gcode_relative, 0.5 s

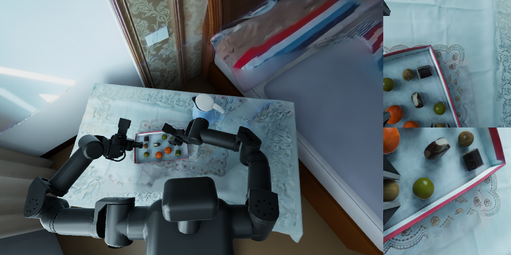R 422 110 33, 20 47 -86, 92 -39 0, 30. L 371 308 173, 38 -10 -92, -26 -97 0, 107. Camera 64 -15 1219, 34 0 -94, -2 -100 -1

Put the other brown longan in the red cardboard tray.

T1 G91 G1 X0.4 Y5.0 Z-7.5 A0.5 B-0.5 C0.0 S42.1
T2 G91 G1 X0.0 Y0.0 Z0.0 A0.0 B0.0 C0.0 S106.3
